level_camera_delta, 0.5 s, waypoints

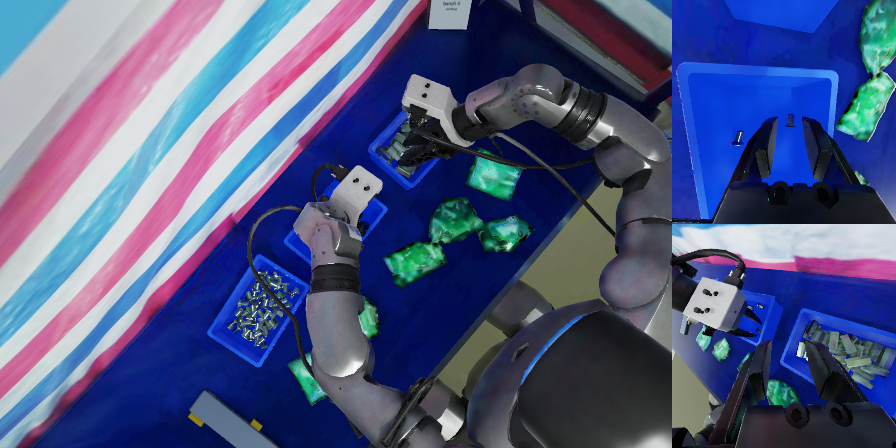R 105 784 224, -65 74 -16, 28 44 85, 35. L 33 864 129, 35 92 16, 77 -18 -61, 26. Camera 890, 0 99 14, 100 0 0

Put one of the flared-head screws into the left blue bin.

R501501501501500499501 L497514498499500501491
